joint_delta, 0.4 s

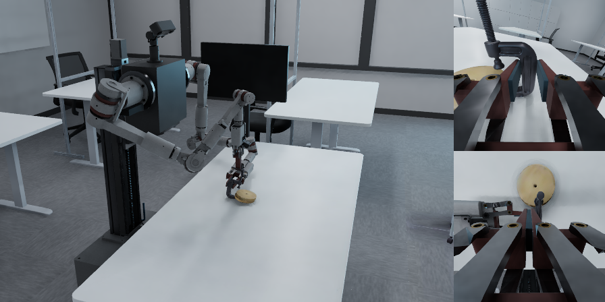R joints 151 -106 -126 -78 33 133 55, 386 4 149, 1 0 -100, 1 -100 0, 0. L joints -84 -85 116 -105 -81 66 68, 355 -8 63, -2 -99 -12, -98 0 19, 21. Camera 954 -1671 865, -33 88 -34, 94 35 0

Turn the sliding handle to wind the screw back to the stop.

R499500500496500506504500 L500500500500500500500479
